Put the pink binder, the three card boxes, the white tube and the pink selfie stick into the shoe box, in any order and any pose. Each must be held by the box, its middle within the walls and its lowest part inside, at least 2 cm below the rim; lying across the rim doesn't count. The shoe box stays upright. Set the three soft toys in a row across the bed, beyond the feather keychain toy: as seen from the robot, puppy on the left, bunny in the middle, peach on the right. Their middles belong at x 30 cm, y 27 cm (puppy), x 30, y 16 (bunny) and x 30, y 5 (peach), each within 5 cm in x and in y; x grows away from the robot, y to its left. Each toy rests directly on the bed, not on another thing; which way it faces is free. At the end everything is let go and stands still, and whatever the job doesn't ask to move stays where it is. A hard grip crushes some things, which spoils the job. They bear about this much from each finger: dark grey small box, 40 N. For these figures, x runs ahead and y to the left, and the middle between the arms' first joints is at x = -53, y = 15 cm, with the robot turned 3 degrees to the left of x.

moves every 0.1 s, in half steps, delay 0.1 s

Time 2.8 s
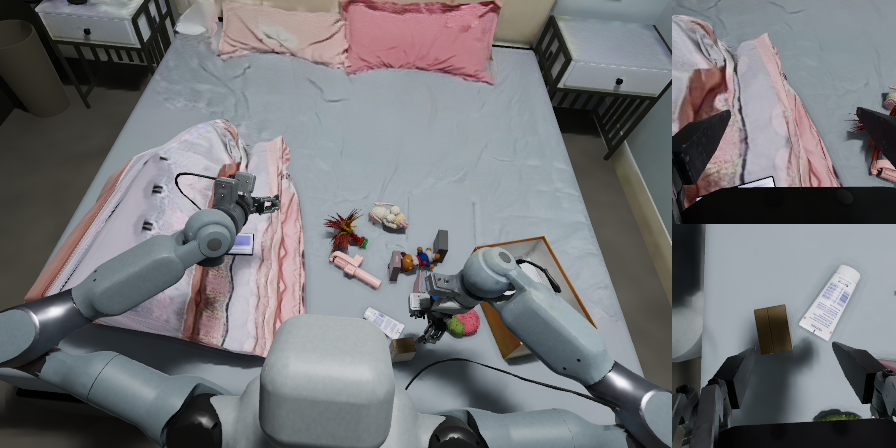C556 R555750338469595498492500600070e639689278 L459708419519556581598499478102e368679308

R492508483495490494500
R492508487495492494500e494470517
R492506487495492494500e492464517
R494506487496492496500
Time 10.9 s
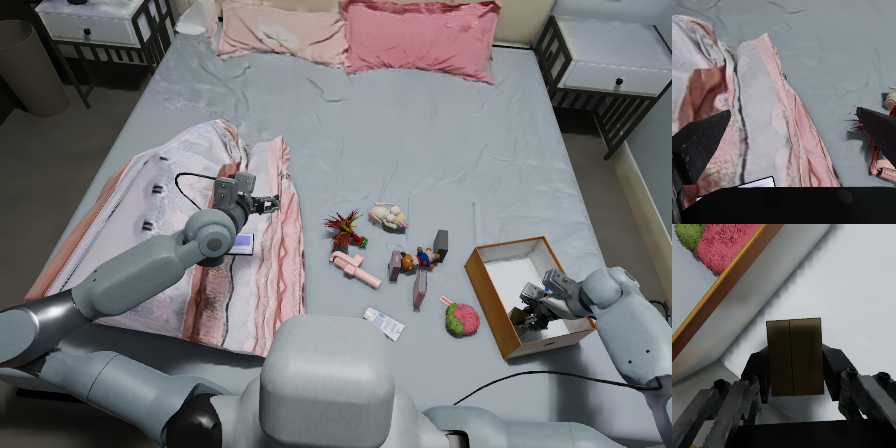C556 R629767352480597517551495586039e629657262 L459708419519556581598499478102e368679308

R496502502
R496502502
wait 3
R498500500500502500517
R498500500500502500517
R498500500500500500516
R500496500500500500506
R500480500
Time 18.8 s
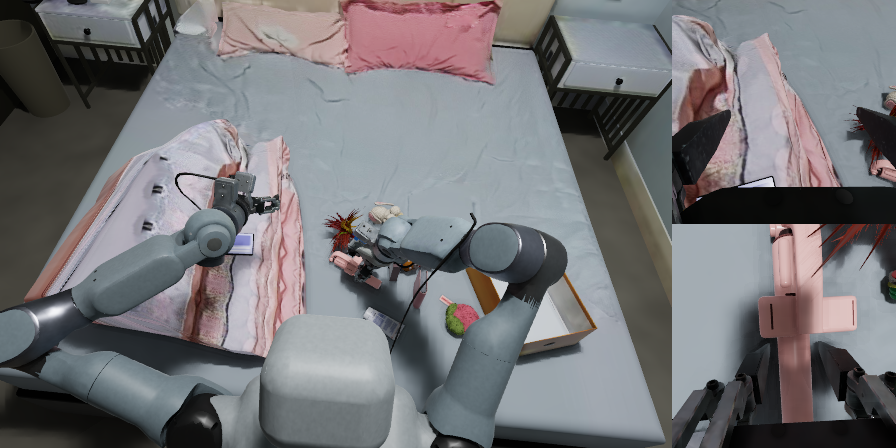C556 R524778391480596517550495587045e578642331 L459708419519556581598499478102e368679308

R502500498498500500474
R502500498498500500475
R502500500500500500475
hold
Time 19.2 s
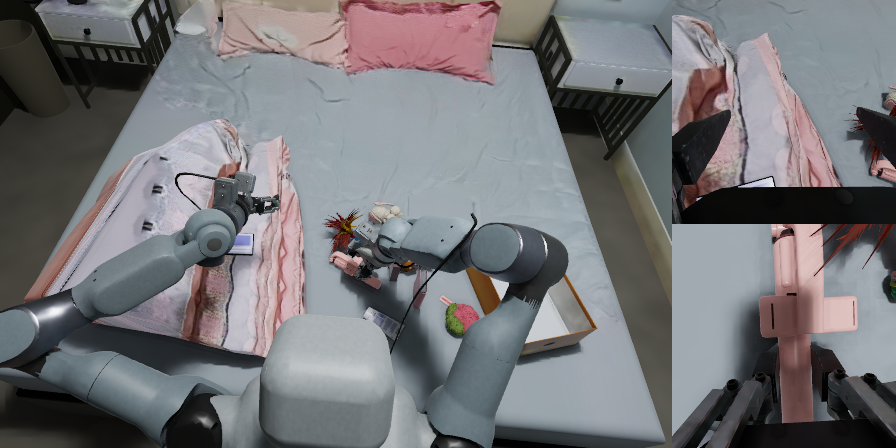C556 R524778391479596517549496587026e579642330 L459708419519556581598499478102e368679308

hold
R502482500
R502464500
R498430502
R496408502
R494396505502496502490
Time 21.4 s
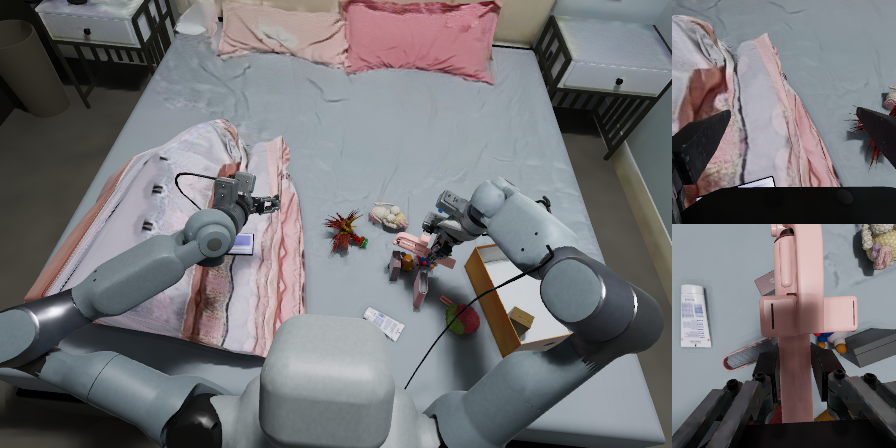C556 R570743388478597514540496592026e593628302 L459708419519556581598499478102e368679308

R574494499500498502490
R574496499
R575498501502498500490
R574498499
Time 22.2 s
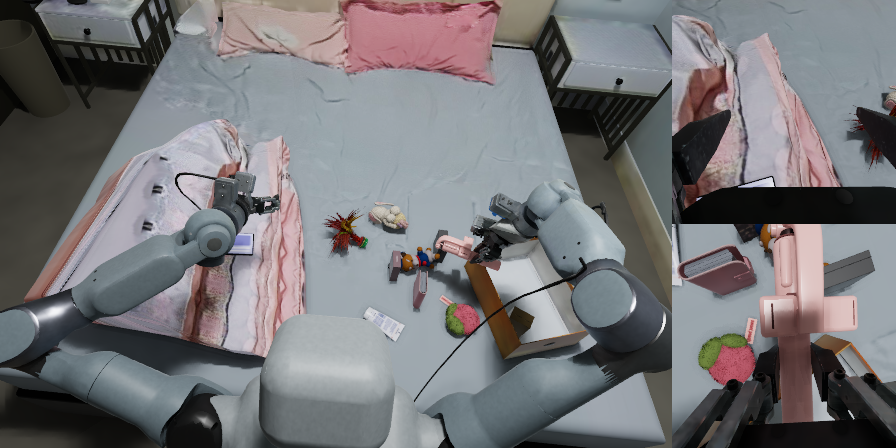C556 R600742386478597513536496593026e604634299 L459708419519556581598499478102e368679308

R573496502502498500490
R576498499502498500490
R576498499500498500490
R576498499500498500490
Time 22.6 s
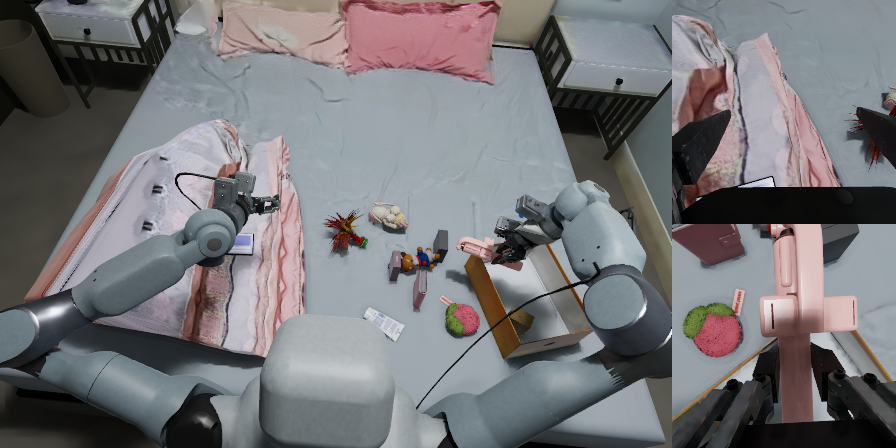C556 R614742386477596513534496594026e609639299 L459708419519556581598499478102e368679308

R577498501
R578498499502498500490
R576506499
R576514499500498498490
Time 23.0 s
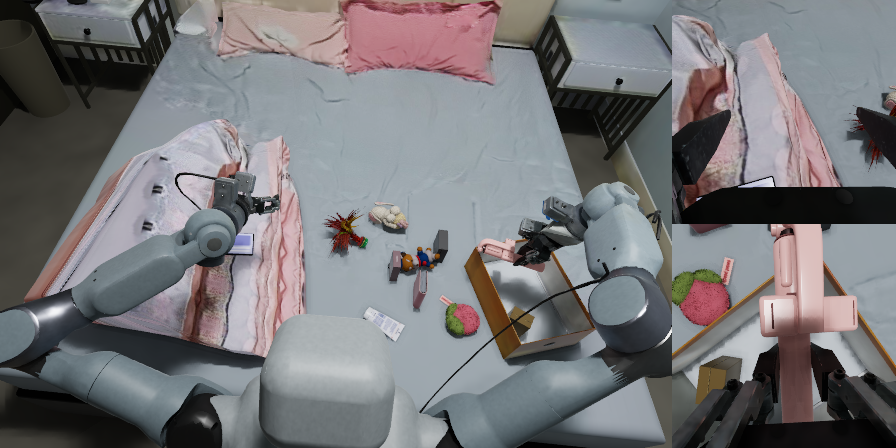C556 R629742385476596513531495595026e613644301 L459708419519556581598499478102e368679308

R556538500500496498490
R537556504
R514568502500496502490
R504570502
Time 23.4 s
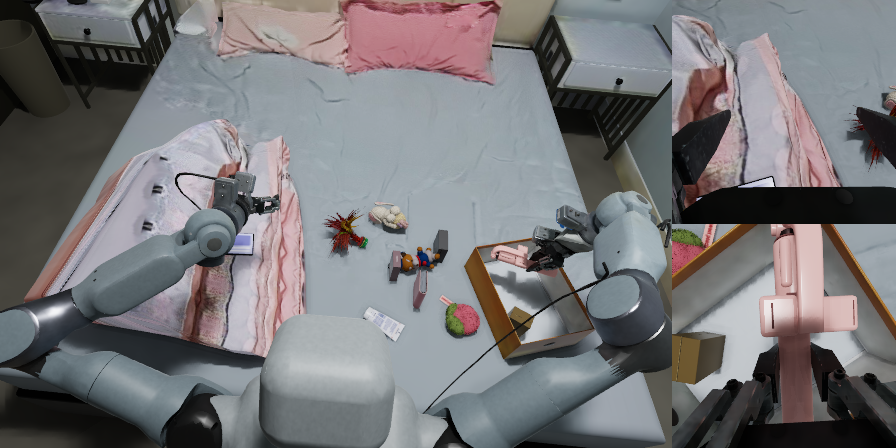C556 R639751384477597512529495596026e617650304 L459708419519556581598499478102e368679308

R500570502
R498566502
R496544500e498512518
R496536500
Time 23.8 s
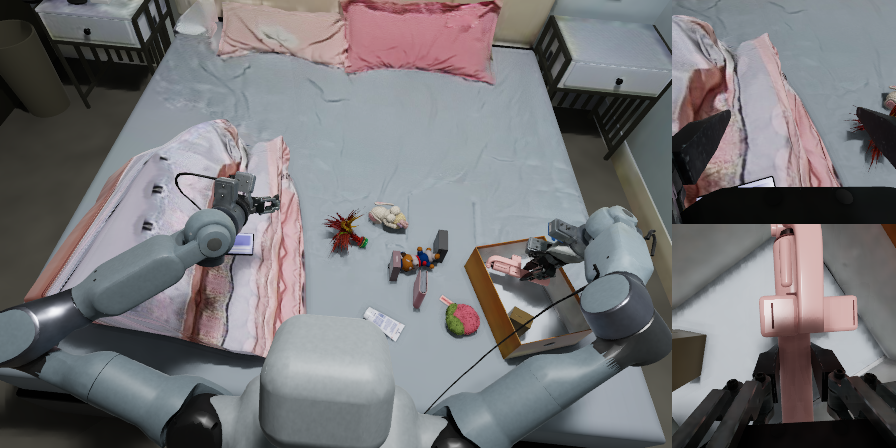C556 R640763385476596512529495596026e618656308 L459708419519556581598499478102e368679308

R498534502500498498490
R498538498
R496530500
R496518502
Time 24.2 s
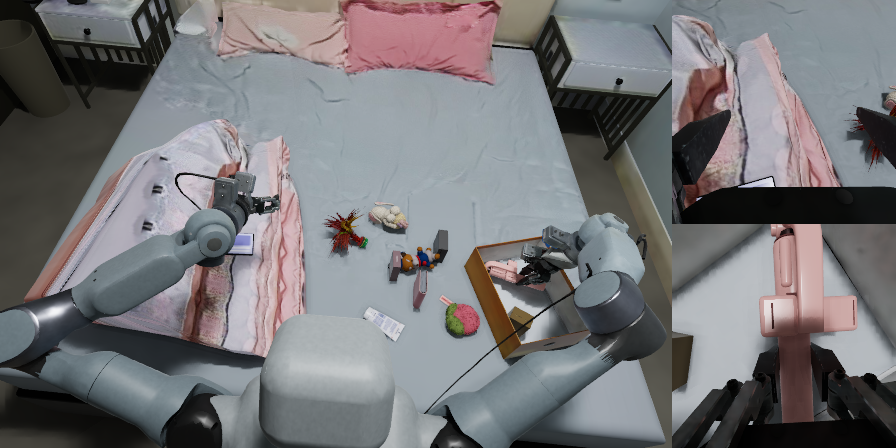C556 R640771384477597511528496596026e618658311 L459708419519556581598499478102e368679308

R496514502
R496514502
R496514502
R496514502
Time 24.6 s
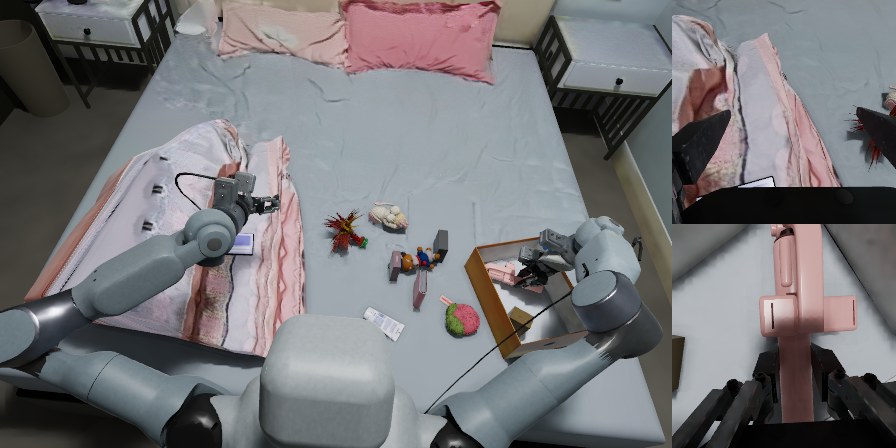C556 R640774385477597511528496596026e618659312 L459708419519556581598499478102e368679308

R498514502
R498512502
R498506504
R498500504
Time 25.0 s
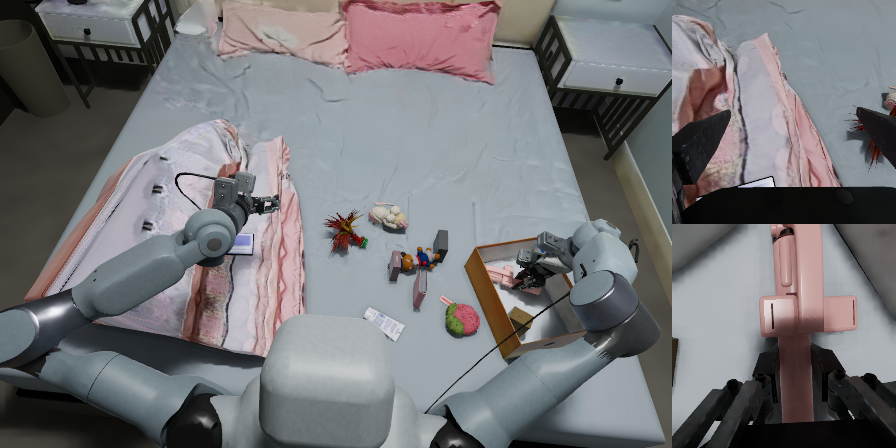C556 R639777384477597511528496596026e618661312 L459708419519556581598499478102e368679308

hold
R498498504
R498498504
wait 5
R500500500500500500517
R500500500500500500517
R500498500500500500515
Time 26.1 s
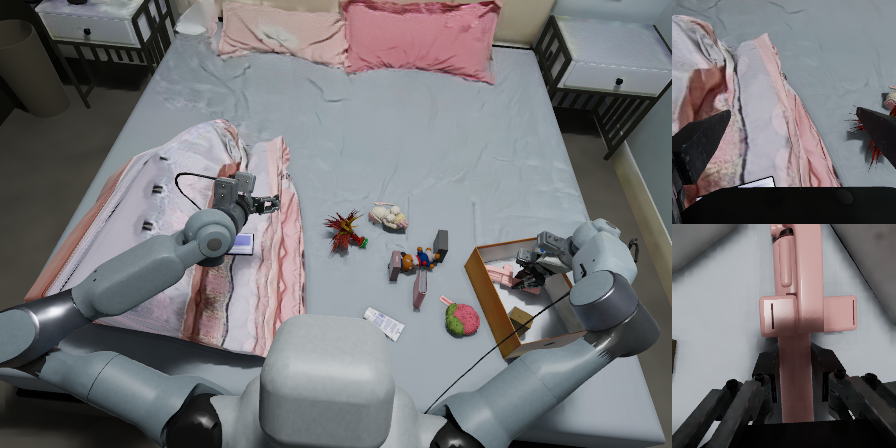C556 R639777385477597511528495596032e618661312 L459708419519556581598499478102e368679308

R500498500500500500505
R500482500
R500466500
R500434500
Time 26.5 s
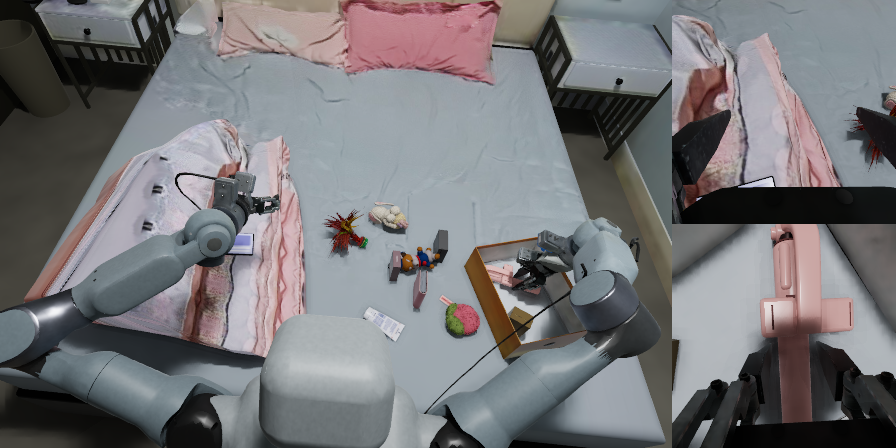C556 R639775385477597511528495596042e618659312 L459708419519556581598499478102e368679308

R500414498500498498500
R500400500499496494540
R502400498497496492540
R481408508497494490540
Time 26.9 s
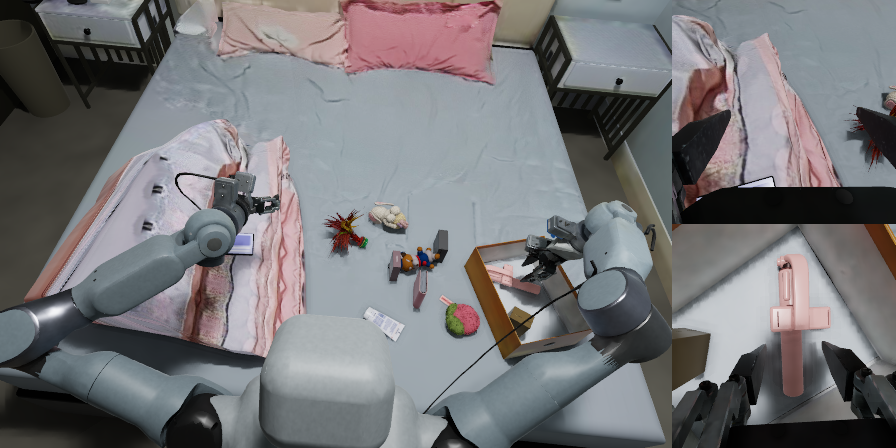C556 R639758385478597510526495597061e615652308 L459708419519556581598499478102e368679308

R464416520498494486529
R443452527497494488518
R435484528497494492508
R431502528497496494500
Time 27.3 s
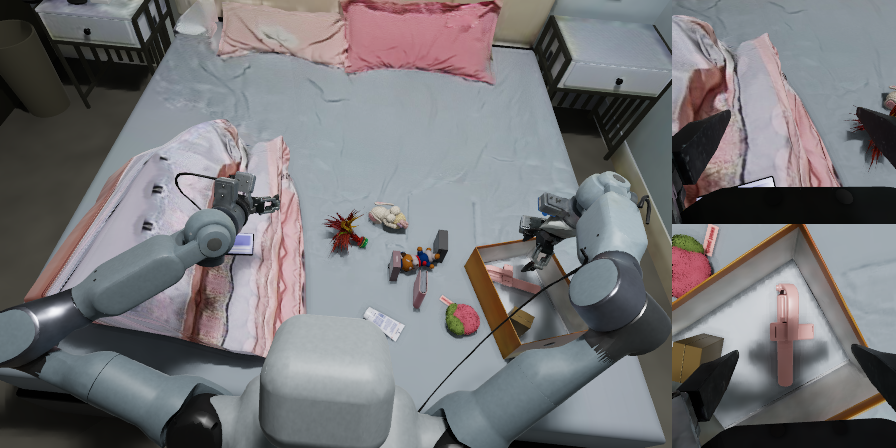C556 R631744390486599509522494597099e608643309 L459708419519556581598499478102e368679308

R431504530497496494500
R431504532495494494500
R433504530495496494500
R433504530497496492500
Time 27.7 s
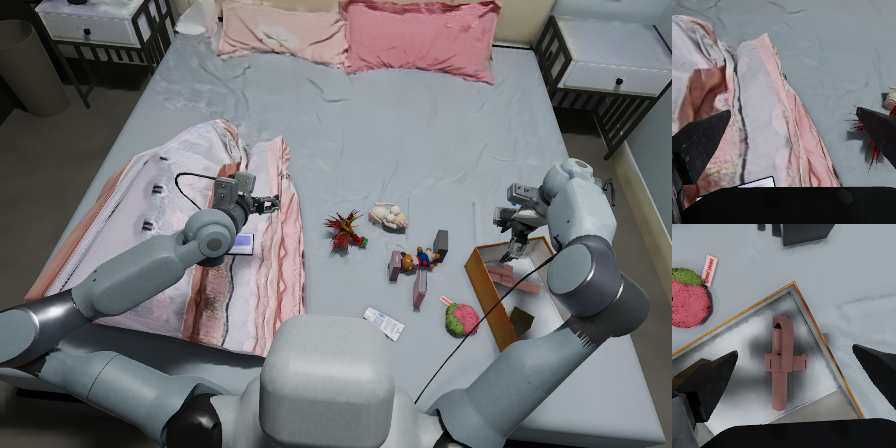C556 R618744397490599507519495598100e600641314 L459708419519556581598499478102e368679308

R433506532497496492500
R431508530497494494500
R437514529497496494500
R439520529497496494500
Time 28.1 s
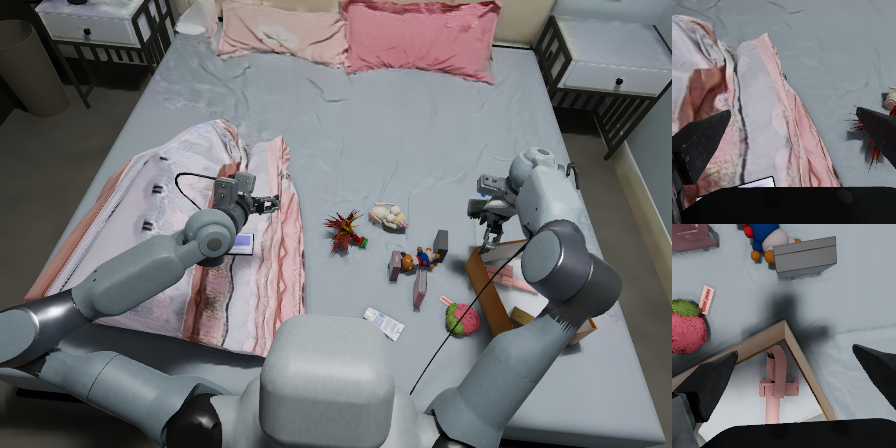C556 R605745403495600505516496599100e592640321 L459708419519556581598499478102e368679308

R445528527497496494500
R454526523499496494500
R464522518
R469520514498498496500
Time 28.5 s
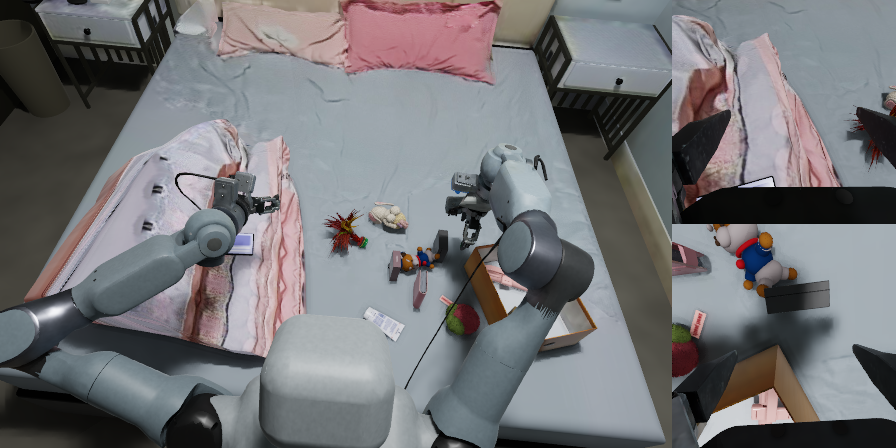C556 R595749409499600504513496599100e585641326 L459708419519556581598499478102e368679308

R477518511
R479514510
R485510508500500498500
R487508506
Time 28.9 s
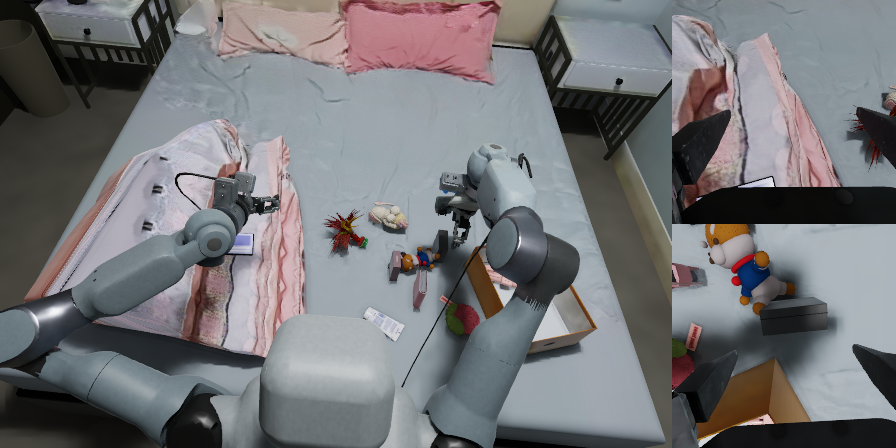C556 R590752411500600503512497599100e582642329 L459708419519556581598499478102e368679308

R487508506e505508506
R489510505500500498500e509510505
R490508503
R492506503
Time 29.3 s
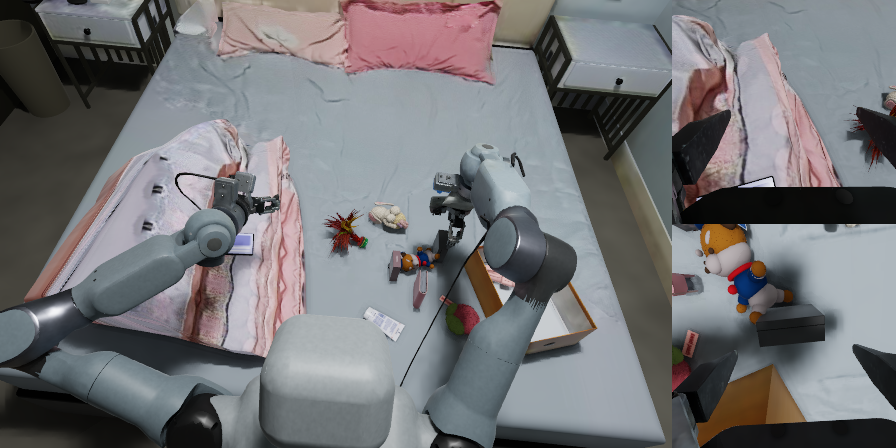C556 R588753412502600504512496599100e582644331 L459708419519556581598499478102e368679308

R496504500498498498500
R498504500
Re506504499
Re510502497
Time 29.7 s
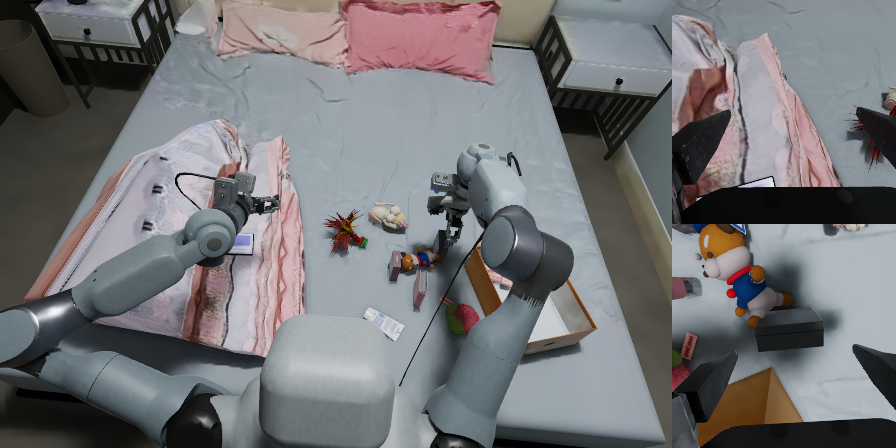C556 R587754413502600503511497599100e582644331 L459708419519556581598499478102e368679308

hold
hold
hold
R502518496500496500500
R501532494500494500500
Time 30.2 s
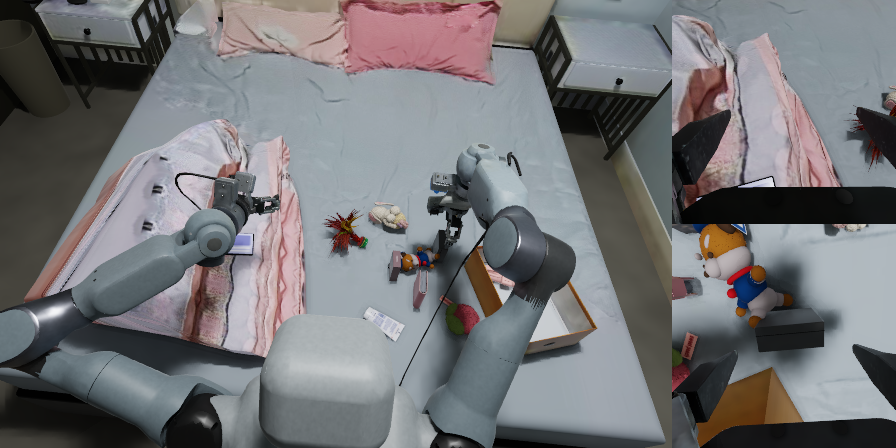C556 R587754413502600503511497599100e583645332 L459708419519556581598499478102e368679308

R501538492498494500500
R499522494
R500516498
R500516500e518510500
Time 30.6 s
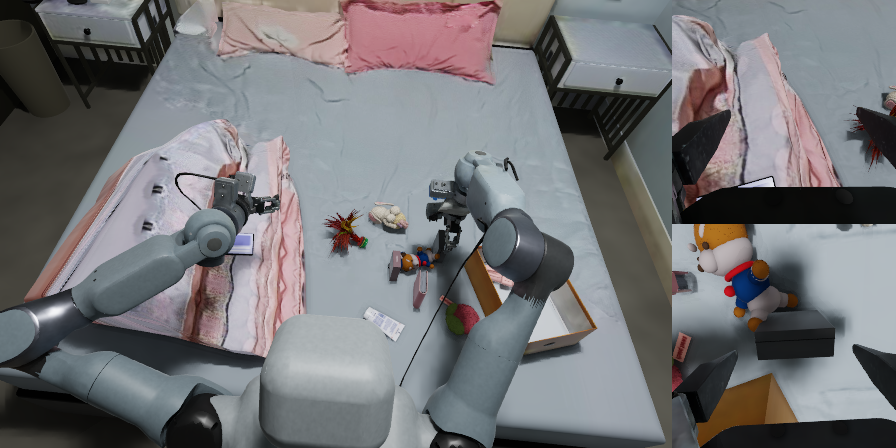C556 R587760412502600503508497600100e583647333 L459708419519556581598499478102e368679308

R500520498e520512500
R496518500
R496516500
R500516500
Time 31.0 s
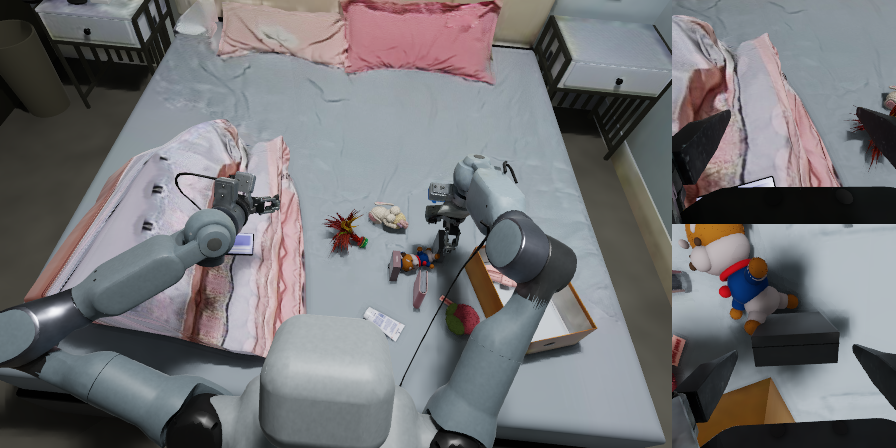C556 R587763412502600502508497600100e585649333 L459708419519556581598499478102e368679308

R500514500
R500508500502498500460
R500502500502498500460
R498500498500500500460
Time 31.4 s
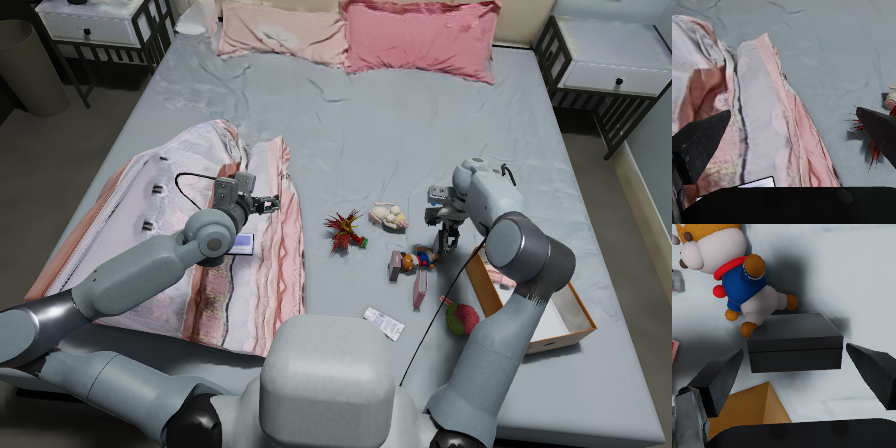C556 R587765412502600503507497600081e586649334 L459708419519556581598499478102e368679308

R498498500500500500460
R498498500500500500460
R498498502500500500460
R500498500500500500460
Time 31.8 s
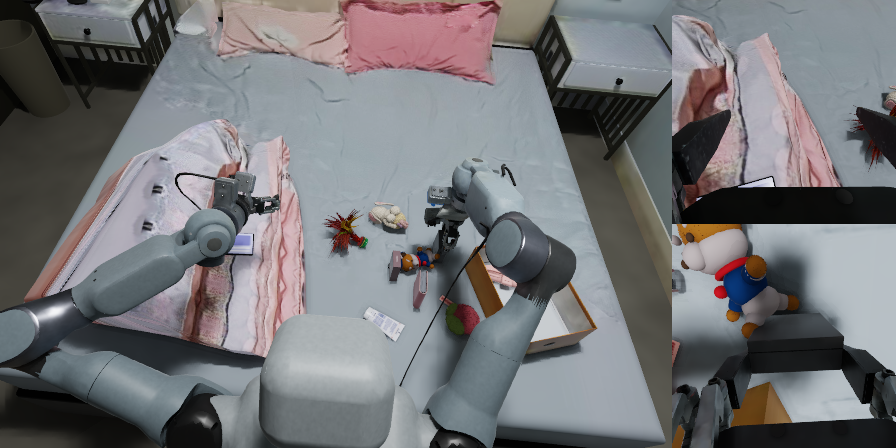C556 R587765412502600503507497600070e586649333 L459708419519556581598499478102e368679308

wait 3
R500482500
R500466500
R500432504
R500410504502498500490
